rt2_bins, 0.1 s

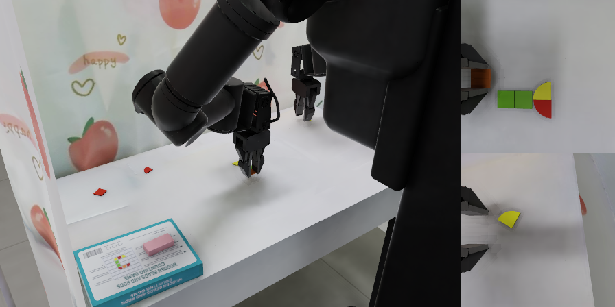R 453 -314 37, -1 0 -100, -99 14 1, 36. L 297 28 34, 0 -1 -100, -1 -100 1, 24. Camera -466 644 674, 69 -50 -52, -59 -81 0

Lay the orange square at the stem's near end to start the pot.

0 130 125 127 127 128 115 168 126 123 127 128 129 128 210
